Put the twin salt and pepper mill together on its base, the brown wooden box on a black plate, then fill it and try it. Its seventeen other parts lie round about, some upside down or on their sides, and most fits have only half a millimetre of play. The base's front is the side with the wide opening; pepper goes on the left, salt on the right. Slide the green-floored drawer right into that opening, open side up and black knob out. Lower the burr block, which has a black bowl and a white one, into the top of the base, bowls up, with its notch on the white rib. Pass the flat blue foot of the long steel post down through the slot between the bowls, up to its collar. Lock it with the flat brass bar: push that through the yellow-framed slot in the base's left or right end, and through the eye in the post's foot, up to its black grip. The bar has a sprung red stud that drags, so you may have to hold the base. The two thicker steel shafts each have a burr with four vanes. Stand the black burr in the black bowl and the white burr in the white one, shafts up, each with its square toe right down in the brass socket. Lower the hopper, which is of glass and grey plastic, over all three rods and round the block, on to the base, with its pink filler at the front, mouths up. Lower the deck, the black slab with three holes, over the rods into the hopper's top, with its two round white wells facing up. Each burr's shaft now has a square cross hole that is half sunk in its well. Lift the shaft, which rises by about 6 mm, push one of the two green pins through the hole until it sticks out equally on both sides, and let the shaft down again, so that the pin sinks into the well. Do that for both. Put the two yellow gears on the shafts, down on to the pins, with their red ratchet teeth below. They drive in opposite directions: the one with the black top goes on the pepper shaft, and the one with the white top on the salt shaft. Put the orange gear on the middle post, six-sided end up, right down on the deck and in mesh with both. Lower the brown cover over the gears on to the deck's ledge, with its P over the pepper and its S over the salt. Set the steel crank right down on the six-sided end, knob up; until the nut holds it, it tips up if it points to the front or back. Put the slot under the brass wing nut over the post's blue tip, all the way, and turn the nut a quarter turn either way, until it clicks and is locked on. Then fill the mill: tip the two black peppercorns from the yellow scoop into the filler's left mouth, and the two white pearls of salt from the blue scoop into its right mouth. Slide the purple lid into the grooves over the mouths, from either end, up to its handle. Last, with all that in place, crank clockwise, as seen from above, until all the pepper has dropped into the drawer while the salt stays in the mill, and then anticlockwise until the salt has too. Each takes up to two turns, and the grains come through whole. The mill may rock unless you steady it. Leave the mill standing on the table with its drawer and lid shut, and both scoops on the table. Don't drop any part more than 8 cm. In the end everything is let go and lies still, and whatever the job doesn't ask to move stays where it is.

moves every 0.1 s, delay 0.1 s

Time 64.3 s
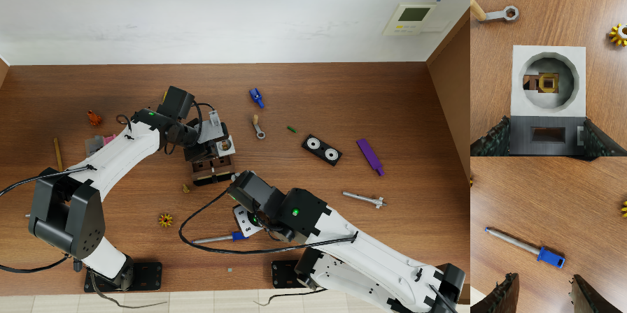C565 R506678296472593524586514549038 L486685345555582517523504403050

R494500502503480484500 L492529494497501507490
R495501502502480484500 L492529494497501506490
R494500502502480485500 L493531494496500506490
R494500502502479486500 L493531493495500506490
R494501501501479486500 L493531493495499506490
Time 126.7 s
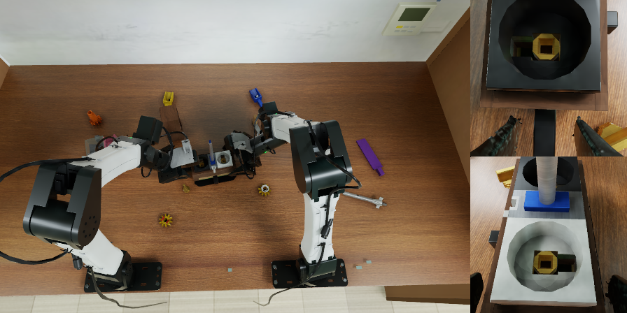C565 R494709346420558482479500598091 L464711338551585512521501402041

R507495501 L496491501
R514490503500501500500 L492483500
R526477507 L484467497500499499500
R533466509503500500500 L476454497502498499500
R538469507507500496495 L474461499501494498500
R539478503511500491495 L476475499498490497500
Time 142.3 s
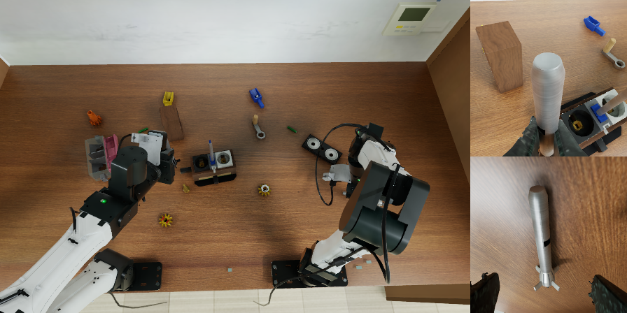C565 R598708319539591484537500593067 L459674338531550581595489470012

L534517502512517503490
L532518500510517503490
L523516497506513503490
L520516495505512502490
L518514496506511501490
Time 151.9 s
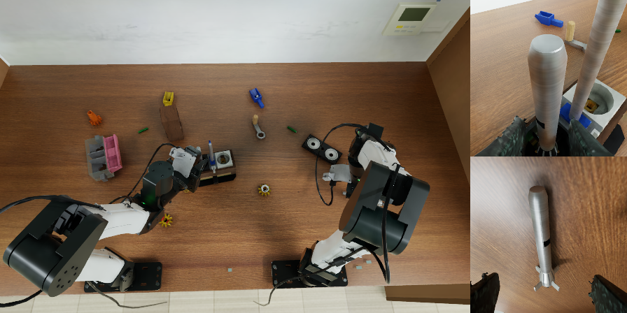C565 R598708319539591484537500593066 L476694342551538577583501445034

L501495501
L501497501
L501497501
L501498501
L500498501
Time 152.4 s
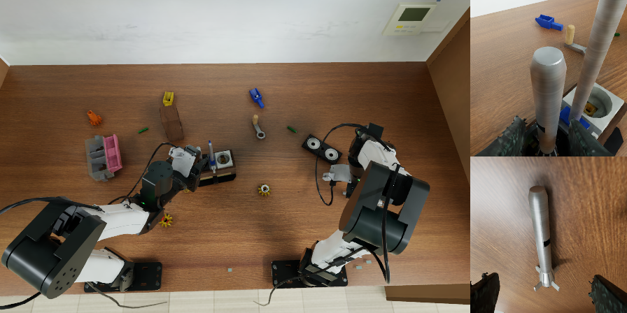C565 R598708319539591484537500593066 L476693342551537577583500445034

L500498501
L501498501
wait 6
R502510498500497500500 L497497495
R504519496500494500500 L494494491
R502518492498494501500 L493496491
R501515490496496502500 L491501487
R502511494498498502500 L489508483496501503500
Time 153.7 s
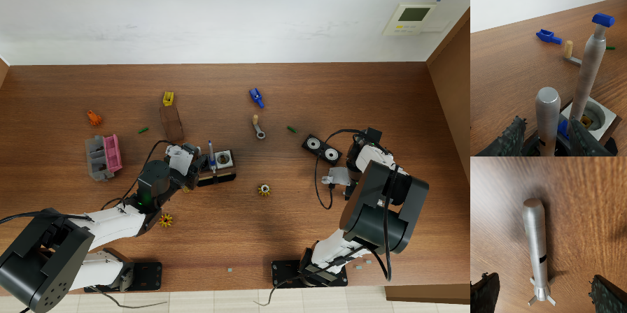C565 R598713320540591488533498594066 L476687342552533579583501445034

R503511495 L488507481497501503500
R502510494 L489509483497501502500
R502509494 L490512485496501503500
R502508495 L490514486495501503500
R502508495 L490514486495501503500
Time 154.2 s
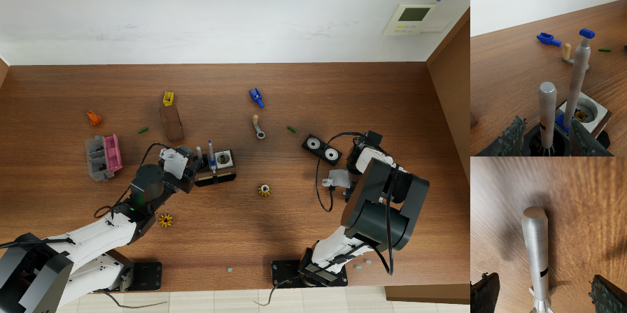C565 R599715319540591488533498595066 L473683338552532579583501445034

R501507495 L491513486496501503500
R501507495 L492514486496501503500
R501506495 L493516488495501503500
R501505495 L494518490495501503500
R501503495 L495520492495501504500
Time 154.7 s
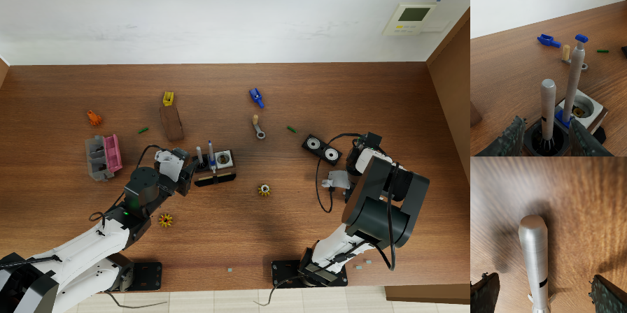C565 R600717319540591488532498595066 L472681335552531579583500445034

R501503495 L495521493495501504500
R501503495 L495521493495501504500
R501502496 L495521493495501504500
R501501498 L497517494496501503500
L499510496498501502500
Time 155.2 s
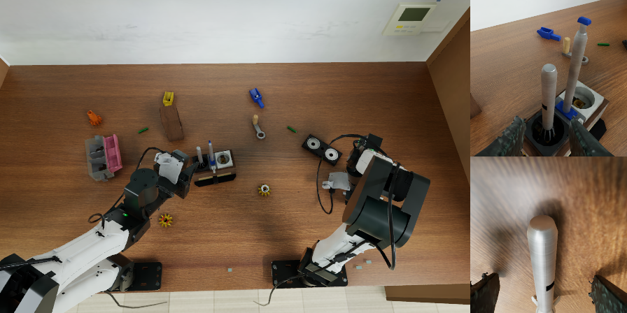C565 R600718318539591487532499595066 L471684334552534578583500445034

L499506498
L500503499
L500502500
hold
hold
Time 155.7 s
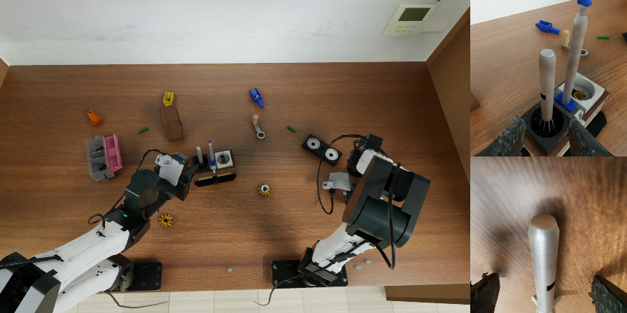C565 R600718318539591487532500595066 L470686333552536577583500444034

hold
hold
R500500500500500500460
R500500500500500500460
R500500500500500500460
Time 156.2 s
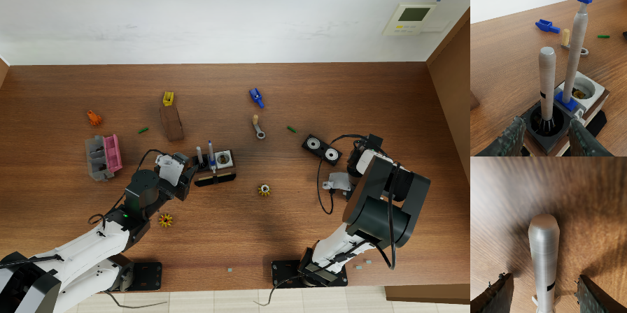C565 R600718318539591487532500595037 L470686333552536577583501444034

R500500500500500500473
R500500500500500500486
R500500500500500500489
R500500500500500500489
R499500500500500500489
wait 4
R497485501 L485503499497494500500
R494471502500499501490 L471505497495489501500
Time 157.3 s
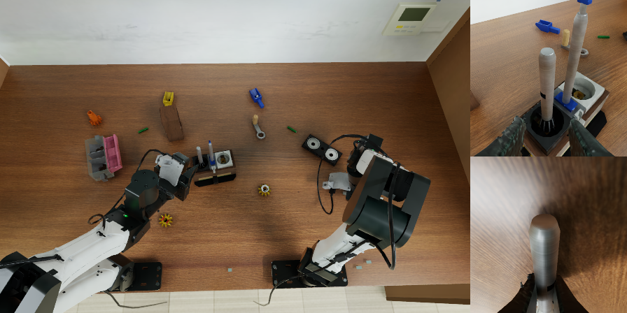C565 R600718318539591487532500595011 L470686333552537577583500444034

R495462505 L465504497494486500500
R492455519509500502490 L465501499495485499500
R483455524513501505490 L463503500495484499500
R474457525514502509490 L461505499494484500500
R469460526515503511490 L461505498494484500500
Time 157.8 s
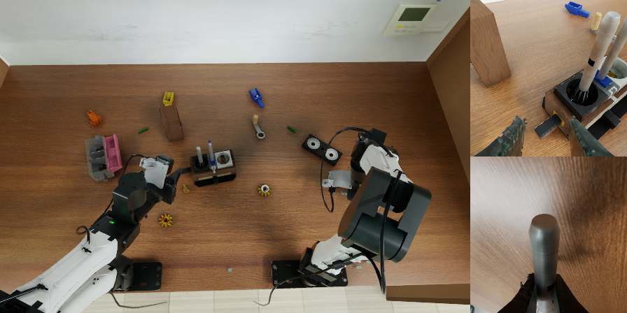C565 R594707315531594484532506595011 L457689331538545581591498458034

R466462526515503513490 L461504497494484500500
R466466525515503513490 L463503497494485499500
R463468524516504514490 L461504497494484500500
R460469524516504515490 L460503498494484500500
R462471522514504514490 L465500499495486500500
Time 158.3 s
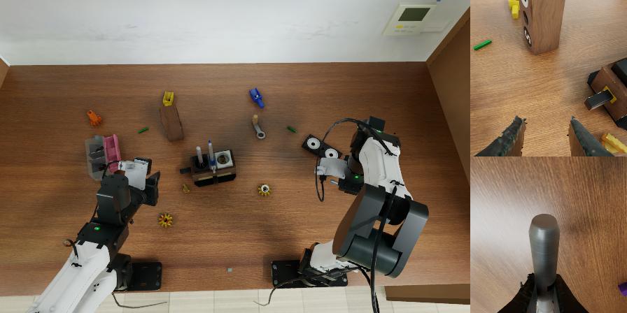C565 R581698320513599494534502594011 L440693329520554582598497479034

R461472523514504515490 L465498499496486500505
R458472522514504517490 L465497499496486500505
R462474520514504515490 L469493501497489500500
R460473521514504516490 L470491502498489501500
R456473521514504518490 L468489503498489501500
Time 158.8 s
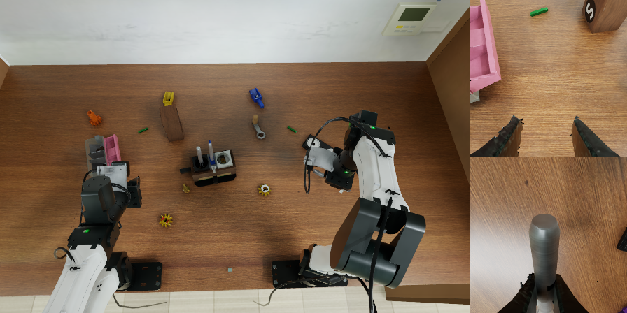C565 R566693324494600504537498593011 L425698326502563578600496501038

R460475519513504516490 L472490503498491501500
R458474518513504517490 L474490504498492502500
R455474518513504519490 L476489504499493502500
R459477515512503517490 L479489504499494502500
R456479512510503519490 L481489504499495502500
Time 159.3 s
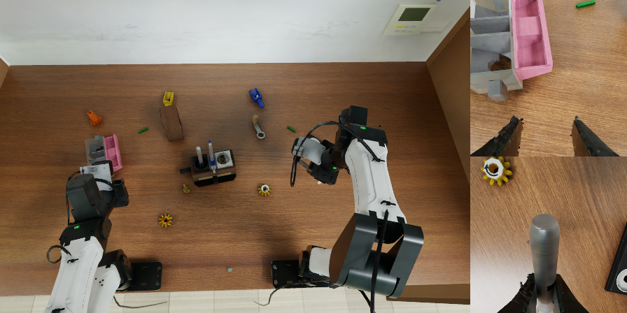C565 R552687330476595517540494591012 L413699324489568573599497517038

R453480510510503520490 L481490504499495502500
R457482509508503519490 L483489504500495502500
R456481507508503520490 L485489505500496502500
R454480508508503521490 L486488505500496502500
R457481505507503519490 L487488505501497502500
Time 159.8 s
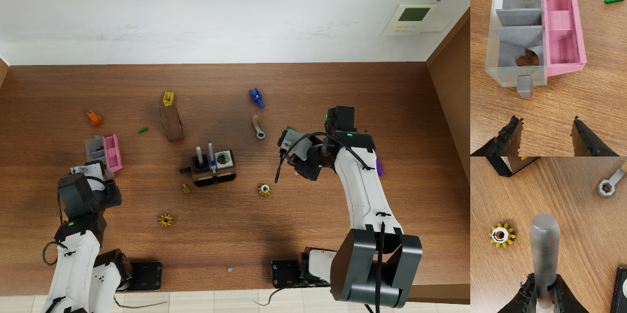C565 R538683335458586529543490590012 L407700323484571569597499524038

R456480505506503520490 L488488505501497502500
R454481506506503521490 L489489506501497502500
R459483503504503520490 L491489507501498502500
R458485501503503521490 L490488507502498502500
R455484503504503522490 L489487508503498503500
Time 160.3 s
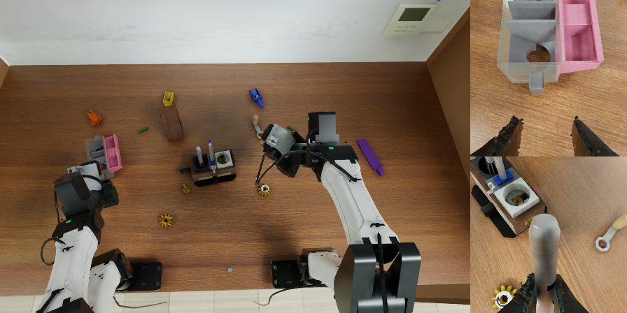C565 R522680339443571540547488587012 L405702323482573566596499527038

R460486500502502519490 L490486509503498503500
R460490499501502520490 L492489511503499503500
R459491503503503520490 L493492512503499502500
R465494500501502518490 L494492511503499502500
R466501499498502517490 L495494509
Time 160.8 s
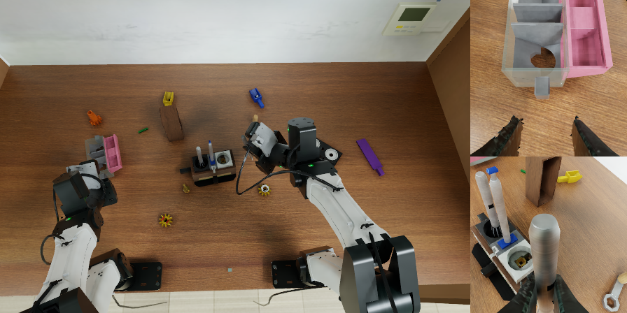C565 R506677343429550550551487585012 L403703324481573566596499528038

R468506502498502516490 L495495509502499502500
R472508501497502514490 L495496508
R479511502496504511490 L496497506
R483509503497504509490 L496497506
R485508504497504507490 L496497505
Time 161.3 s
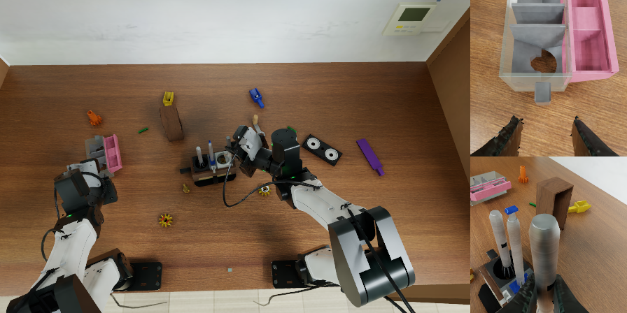C565 R495679344421534551552493585012 L402704326481572566596499528038

R490506503497503505490 L496497504
R494505503498503503490 L497497503
R497505503499503502490 L497496503
R497505502 L497496503
R497506501 L497496503
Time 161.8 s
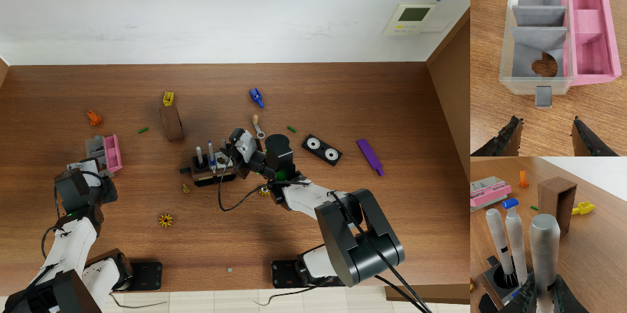C565 R492683345420531552554497584012 L402704326481572566596500529038

R497505501 L497496503
R497505502 L498496503
R497502502 L499496503
R497499501 L499496503
R497497501 L500496503
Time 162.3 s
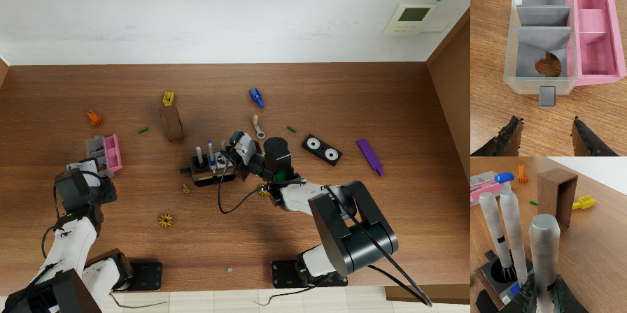C565 R492687345421531552554497584012 L401705326479572566596501530038

R497496502 L500496503
R497496502 L500497503
R497496502 L500498502
R498496502
R499496502
